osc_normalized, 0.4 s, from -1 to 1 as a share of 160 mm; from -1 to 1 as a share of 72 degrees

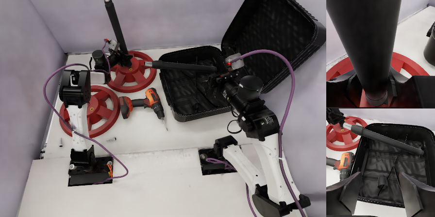R 211 -242 330, 94 28 -21, 29 -96 -1, 67. L 591 124 128, 71 -71 0, -71 -71 2, 35. Camera -200 -33 870, 49 -2 -87, -7 -100 -2

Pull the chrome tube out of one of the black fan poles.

[0.000, 0.000, 0.000, 0.000, 0.000, 0.000, -0.43, -0.001, -0.002, -0.001, 0.001, 0.001, 0.005, 1.00]
